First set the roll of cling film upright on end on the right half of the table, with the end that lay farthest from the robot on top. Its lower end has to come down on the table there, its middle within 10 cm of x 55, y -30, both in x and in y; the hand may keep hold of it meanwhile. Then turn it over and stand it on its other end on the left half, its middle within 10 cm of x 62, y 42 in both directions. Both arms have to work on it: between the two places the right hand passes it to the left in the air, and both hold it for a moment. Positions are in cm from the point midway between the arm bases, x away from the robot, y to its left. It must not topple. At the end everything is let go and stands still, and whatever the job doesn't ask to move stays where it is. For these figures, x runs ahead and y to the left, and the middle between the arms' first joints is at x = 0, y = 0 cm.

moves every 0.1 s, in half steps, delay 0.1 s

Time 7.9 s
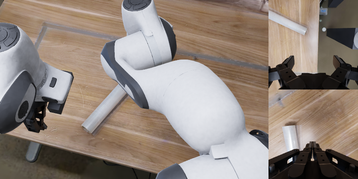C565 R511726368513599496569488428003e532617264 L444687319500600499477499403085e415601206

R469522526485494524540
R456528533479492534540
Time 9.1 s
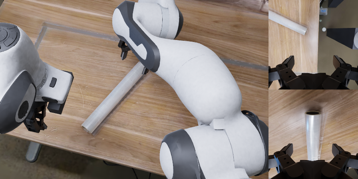C565 R497735378477594473577501437085e537641283 L444687319500600499477499403085e415601206

R494512493
R491526488
R483548479
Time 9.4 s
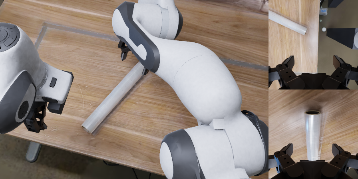C565 R497737377477594473577500437085e537641283 L444687319500600499477499403085e415601206

R478558474
R478558474
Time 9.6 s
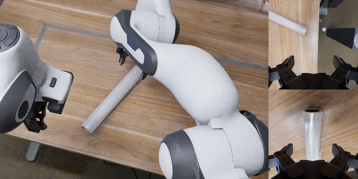C565 R495742375478594473577500437085e536641282 L444687319500600499477499403085e415601206

R483552481
R491534490
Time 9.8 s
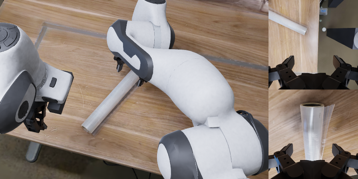C565 R493748372478594473577500437085e535642282 L444687319500600499477499403085e415601206

R495522495
R496506499
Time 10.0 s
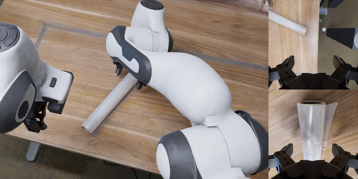C565 R492752371478594473577500436085e535642283 L444687319500600499477499403085e415601206

hold
hold
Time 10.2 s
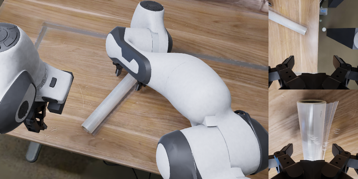C565 R492752371478594473577500437085e535642283 L444687319500600499477499403085e415601206

hold
R500500502500500500460
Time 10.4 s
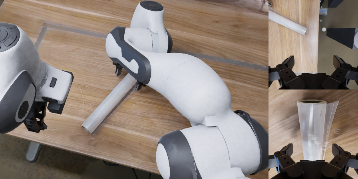C565 R492752371477594473577500436085e535642283 L444687319500600499477499403085e415601206

R500500502500500500460
R500500500500500500460
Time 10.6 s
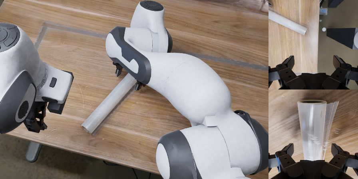C565 R492752371477594473577501436077e535642283 L444687319500600499477499403085e415601206

R500500500500500500460
R502498500500500500460
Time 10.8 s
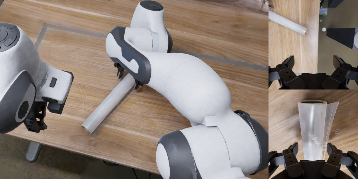C565 R492752371477594473577501436059e535642283 L444687319500600499477499403085e415601206

R502498500500500500460
R502498500500500500460
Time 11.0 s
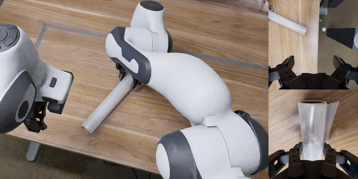C565 R492752371477594474577501436041e535642283 L444687319500600499477499403085e415601206

R502500500500500500462
R502496498500500500463
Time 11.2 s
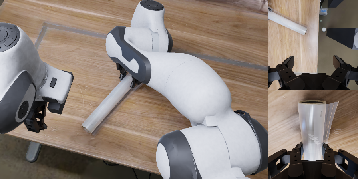C565 R492752371477594474577501436038e535642283 L444687319500600499477499403085e415601206

R502494498500500500463
R509482496502500498490
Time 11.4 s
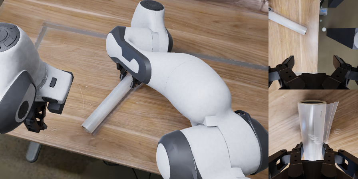C565 R492752371477594474577501436038e535642283 L444687319500600499477499403085e415601206

R519472494503502495490
R534452488505506487490
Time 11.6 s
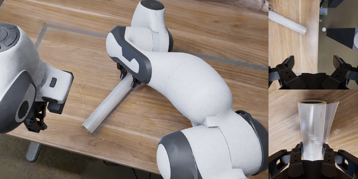C565 R493750371478594474577500436038e535640282 L444687319500600499477499403085e415601206

R544440484508508482490
R554426477513510477490
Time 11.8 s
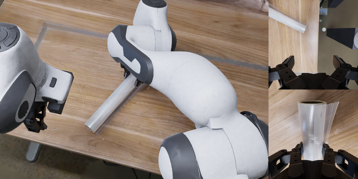C565 R497745370482596477575498434038e536634279 L444687319500600499477499403085e415601206

R564418473514512472490
R579410470517514467490
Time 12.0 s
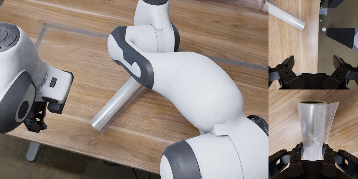C565 R503736368490598482572495431038e536626273 L444687319500600499477499403085e415601206

R583406469518516463490
R585410466520516463490
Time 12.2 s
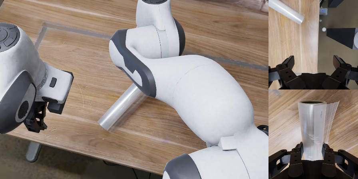C565 R512726365502599488567490426038e536617265 L444687319500600499477499403085e415601206

R585416466520516463490
R586424470520516463490
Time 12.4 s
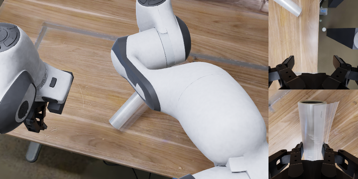C565 R521716362515599495561487422038e536609257 L444687319500600499477499403085e415601206

R589428469518516463490
R585436468518516463490
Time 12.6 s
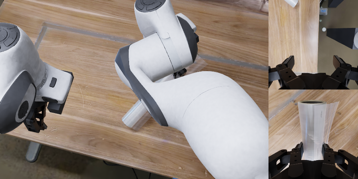C565 R530708359528596501554485417038e536605249 L444687319500600499477499403085e415601206

R585438468520516463490
R585448468520514461490
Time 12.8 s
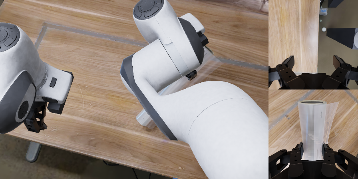C565 R539701356541591505547484413038e537601243 L444687319500600499477499403085e415601206

R587452468518516461490
R586462470518516463490
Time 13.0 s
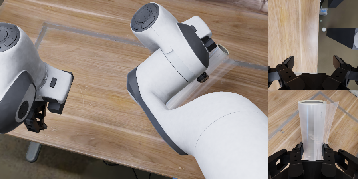C565 R548696353553584509539484409038e538599238 L444687319500600499477499403085e415601206

R586466472520516463490
R586476470520516463490
